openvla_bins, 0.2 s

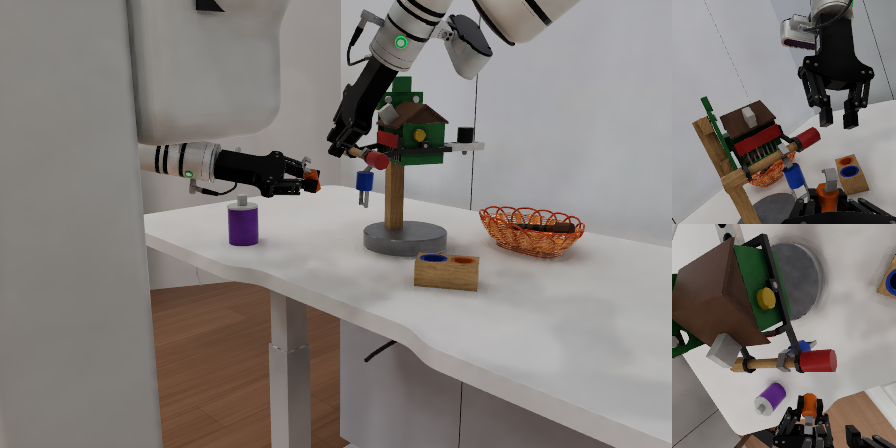R 2 -113 831, -46 66 59, 8 69 -72, 24. L -39 -64 897, 98 18 4, -7 59 -80, 21. Camera 282, 0 -97 -24

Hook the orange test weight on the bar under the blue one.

144 131 117 139 130 125 98 136 134 132 109 112 133 0
